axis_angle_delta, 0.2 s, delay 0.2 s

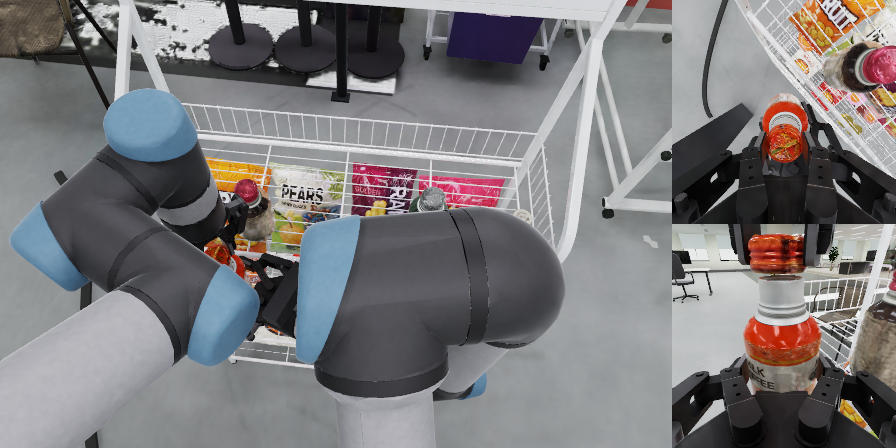R 421 191 311, 34 91 -24, 93 -36 0, 62. L 419 191 419, -1 1 -100, 74 -67 -1, 36. Camera 145 -27 1071, 47 7 -88, 14 -99 -1

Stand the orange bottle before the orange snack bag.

right position: 0.0 -0.4 -2.3; rotation: -0.06 -0.01 -1.00 1.8; gripper: 2.2
left position: 0.5 0.6 -0.8; rotation: -0.03 -0.04 -1.00 5.1; gripper: 0.0
